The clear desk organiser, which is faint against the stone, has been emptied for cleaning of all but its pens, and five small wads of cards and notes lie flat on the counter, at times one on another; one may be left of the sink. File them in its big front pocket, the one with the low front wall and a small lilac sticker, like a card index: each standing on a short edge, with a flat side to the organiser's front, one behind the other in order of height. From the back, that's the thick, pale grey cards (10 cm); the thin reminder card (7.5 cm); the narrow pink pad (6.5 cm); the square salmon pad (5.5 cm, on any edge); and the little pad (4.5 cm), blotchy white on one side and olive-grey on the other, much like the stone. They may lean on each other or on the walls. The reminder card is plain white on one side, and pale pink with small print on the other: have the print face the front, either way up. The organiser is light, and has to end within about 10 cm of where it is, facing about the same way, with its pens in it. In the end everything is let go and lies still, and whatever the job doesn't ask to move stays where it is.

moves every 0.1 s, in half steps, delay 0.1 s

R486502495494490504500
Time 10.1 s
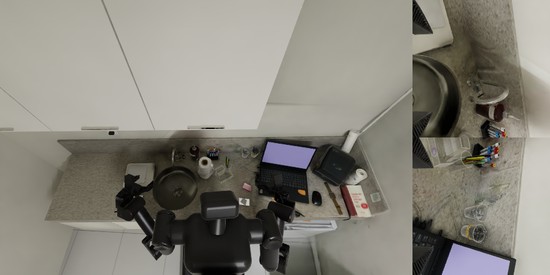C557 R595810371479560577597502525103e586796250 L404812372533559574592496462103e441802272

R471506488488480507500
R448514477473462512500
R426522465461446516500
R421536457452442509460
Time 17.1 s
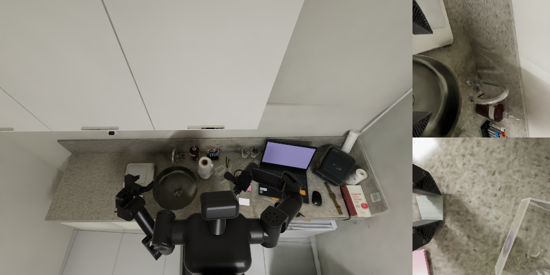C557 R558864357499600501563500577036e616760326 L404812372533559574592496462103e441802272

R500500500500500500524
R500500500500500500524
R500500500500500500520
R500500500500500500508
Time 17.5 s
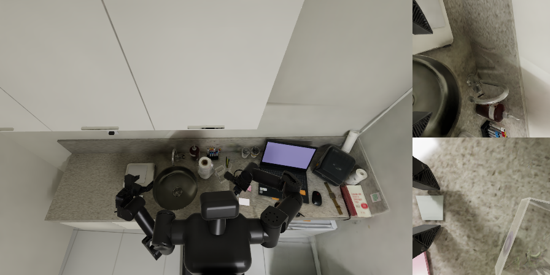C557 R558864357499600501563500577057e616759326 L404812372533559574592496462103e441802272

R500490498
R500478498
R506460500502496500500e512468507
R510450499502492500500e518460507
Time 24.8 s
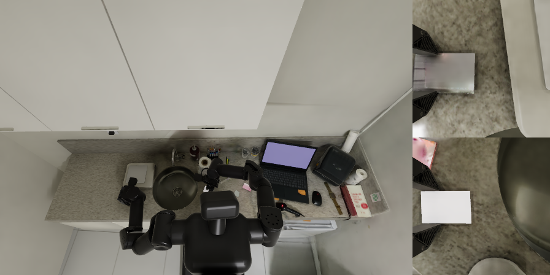C557 R512864361502600499538500593054e571760344 L374864340500600499599500486052e409788275

R500500500500500500507 L504470500500504502490
R500490500e503478510 L526462504504514502490
R500480500e505472512 L550462505508522501490
R504462508504500502500 L591462506514536497490
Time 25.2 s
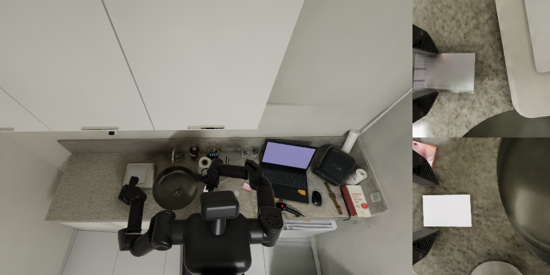C557 R511862361502600499538500593065e573758345 L380857342501600502597500478052e409787270

R500448504502500506500 L619460507520546495490
R498448500509498523500 L635460506525552490490
R494454498516496539500 L639462505527554486490
R499456484522494557507 L643466505527552480490
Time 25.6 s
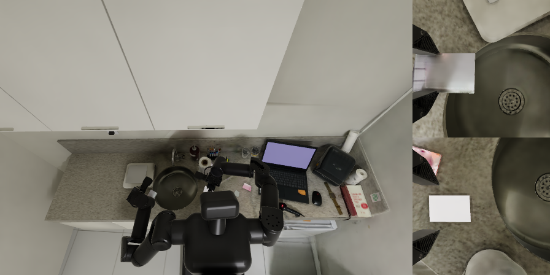C557 R510854362491599504537500593065e583755344 L403850345509598515586500448052e413788259

R492450472524492571507 L641466505527552476490e534496438
R498446462523492579505 L639468507528552472490e531496448
R499450456523492581500 L635470508528552468490
R505460456519494575500 L637474505524550460490
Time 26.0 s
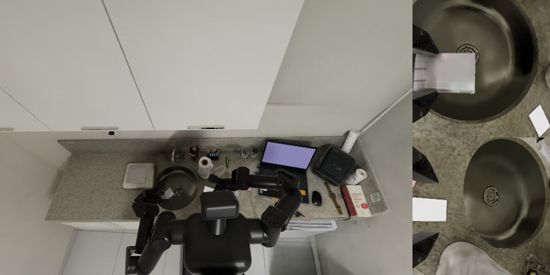C557 R506839361436573523531497595071e618757325 L437843347540588526555500416052e420788248

R510484461507496546500 L574488503513528477490
R510490473507498542500e524530432 L573488507512528475490
R499482486510498535500e511530453 L557490508511522483490
R509490479509500542500 L579490509510530471490
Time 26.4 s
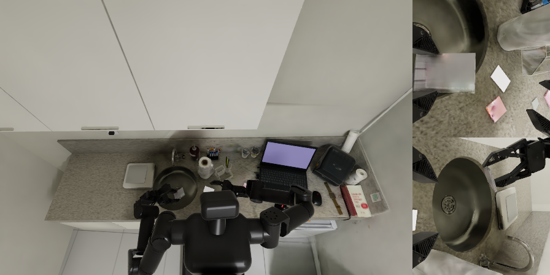C557 R505833356416548525528499596071e628760310 L452840348560577523537500407052e423790248

R501482484508496536500 L557492508507522478490
R505488482509496544500 L579492513508530469490
R497482486508496538500 L557492508507522478490
R501492480506498540500 L581494511504530466490
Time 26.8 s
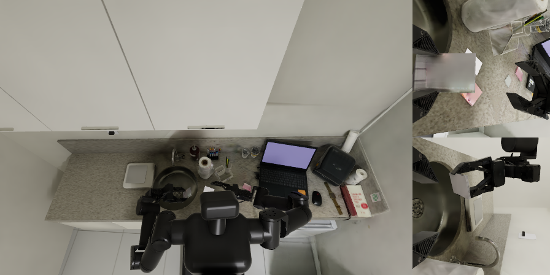C557 R505827354405518525525500597071e625769305 L467839349577562514518500402052e423793255

R497470482511496553500 L615486513505546448490e505528604
R497486484509496544500 L623490518502548444490e514530631
R497500488506498526500e445558479 L606492521499542450490
R500500496503500512500e475528484 L575494519496528466490
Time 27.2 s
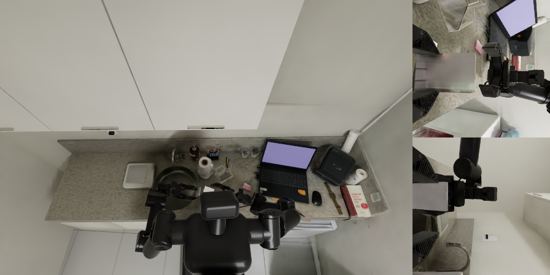C557 R505822350403487521522500598071e614782303 L489837349595531489489499401052e426798272

L553494519497516478490e519504575
L521494513499508490490e497496540
L502504504
L496500502
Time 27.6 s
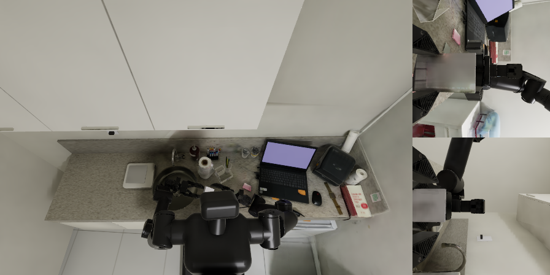C557 R505822350404484522522500598071e611785301 L498836352596516478478500402052e430799285

L498502500
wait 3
R494500500
R490498501498500498500
R480494503
R472490504
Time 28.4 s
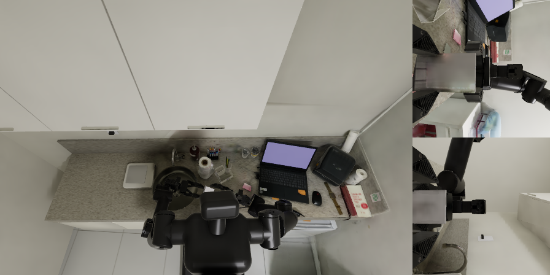C557 R503822350404484522522501597071e611785301 L498836352596517478478500403052e430799286

R468490506
R466490506
R476492507
R484494505
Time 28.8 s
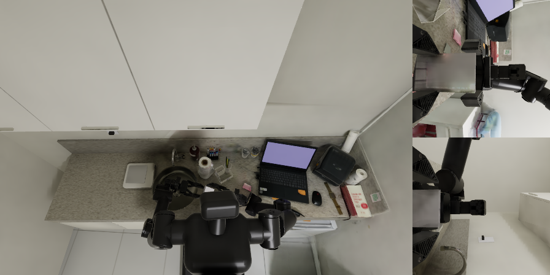C557 R497821351404485522522501598071e610785303 L498836352596517478478500403052e430799286

R492496504500500500466
R496496502500500500466
R498498502500500500473
R498498500500500500486
